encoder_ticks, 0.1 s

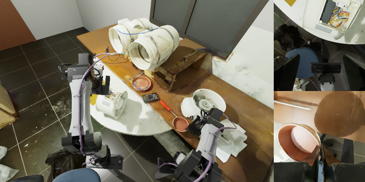R joints -36 63 44 -50 -17 12, 197 -282 79, 45 3 -89, -63 -70 -34, 5. L joints 12 85 109 -87 6 9, 274 254 281, 46 0 -89, 2 -100 2, 87. Camera -120 34 827, 62 2 -78, 6 -100 2
1640,2763,2550,1475,1857,2187,5,2181,3021,3292,1056,2114,2150,87

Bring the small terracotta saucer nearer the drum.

1747,2754,2542,1546,1909,2304,0,2181,3021,3292,1056,2114,2150,87
